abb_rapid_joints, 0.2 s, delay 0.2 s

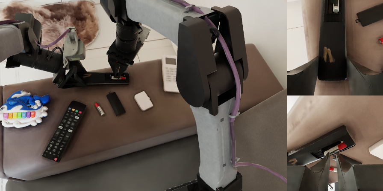R joints 14 130 107 -66 0 56, 402 -102 40, 0 0 -100, -68 -73 0, 10. L joints -13 138 102 -51 60 86, 421 4 19, -16 -85 -50, -98 18 0, 46. Camera 68 5 578, 39 -26 -88, -30 -94 15
T_ROB_R: MoveAbsJ [13.7,130.4,107.0,-66.3,0.0,56.5], vmax, fine, tool0;
T_ROB_R: g_MoveTo 10.4;
T_ROB_L: MoveAbsJ [-12.5,137.9,102.3,-50.8,59.8,86.3], vmax, fine, tool0;
T_ROB_L: g_MoveTo 46.4;

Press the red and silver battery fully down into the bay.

T_ROB_R: MoveAbsJ [13.4,131.7,105.4,-64.9,0.4,57.3], vmax, fine, tool0;
T_ROB_R: g_MoveTo 10.2;
T_ROB_L: MoveAbsJ [-12.6,138.3,102.6,-51.5,59.2,86.7], vmax, fine, tool0;
T_ROB_L: g_MoveTo 30.1;
